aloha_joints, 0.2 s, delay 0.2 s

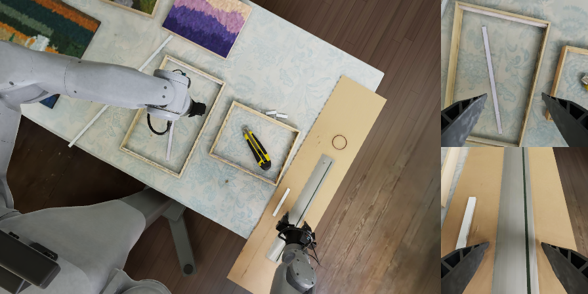R joints -19 12 -35 -94 84 2 6, 274 -526 17, 56 -1 -83, -2 -100 0, 69. L joints 5 -70 5 -90 -169 3 83, 411 -10 152, 9 2 -100, 27 -96 0, 75. Camera 323 -180 960, 5 2 -100, 48 -87 0
[0.095, -1.229, 0.082, -1.562, -2.958, 0.060, 1.447, 0.91, -0.337, 0.207, -0.604, -1.637, 1.472, 0.033, 0.098, 0.84]

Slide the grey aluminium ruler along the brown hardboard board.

[0.095, -1.229, 0.082, -1.562, -2.958, 0.060, 1.447, 0.91, -0.334, 0.394, -0.461, -1.781, 1.392, 0.187, 0.138, 0.85]
